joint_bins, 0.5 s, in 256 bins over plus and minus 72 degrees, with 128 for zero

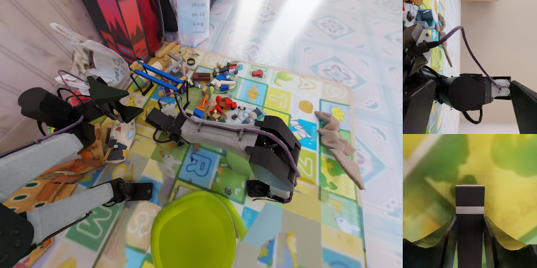R joints 62 126 95 -31 18 34, 263 117 32, 47 24 -85, 41 -91 -3, 30. L joints 18 78 32 47 78 -91, 294 224 249, 50 -86 0, 1 0 100, 86. Camera 62 7 571, 34 -3 -94, -2 -100 2

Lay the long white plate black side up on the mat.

128 128 128 128 128 128 0 128 128 128 128 128 128 254
